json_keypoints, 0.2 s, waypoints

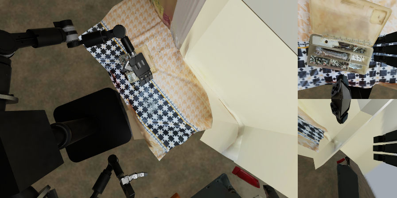R 344 -468 196, 92 0 -39, -1 100 -3, 114, tips -112 -40 144, -161 -174 131, -136 -196 131, -109 -214 123. L 498 226 68, -32 34 -88, 70 -54 -47, 114, tips -111 42 144, -160 173 129, -134 194 129, -107 212 122. Camera 519 -35 1200, 2 4 -100, 93 -37 0
{"right": {"points": [233.1, -468.0, 241.8, 344.4, -535.4, 197.5, 343.3, -401.5, 193.6], "thumb": [-111.7, -40.4, 144.2], "index": [-161.4, -173.5, 130.6], "middle": [-136.3, -195.7, 130.5], "ring": [-109.2, -214.0, 122.9]}, "left": {"points": [536.7, 184.6, 173.8, 544.9, 189.4, 36.7, 451.0, 261.8, 99.1], "thumb": [-111.4, 42.3, 143.7], "index": [-160.0, 173.1, 128.9], "middle": [-134.1, 194.2, 128.9], "ring": [-106.6, 211.9, 121.7]}}

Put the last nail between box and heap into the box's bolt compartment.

{"right": {"points": [233.2, -467.8, 241.9, 344.4, -535.4, 197.7, 343.4, -401.4, 193.5], "index": [-160.7, -172.7, 131.0], "middle": [-135.7, -195.0, 130.9], "ring": [-109.0, -213.8, 123.0]}, "left": {"points": [531.6, 184.7, 162.3, 540.3, 189.2, 25.2, 446.4, 262.0, 87.2], "thumb": [-111.4, 42.5, 143.6], "index": [-160.3, 173.4, 128.7], "middle": [-134.3, 194.5, 128.8], "ring": [-106.8, 212.2, 121.5]}}
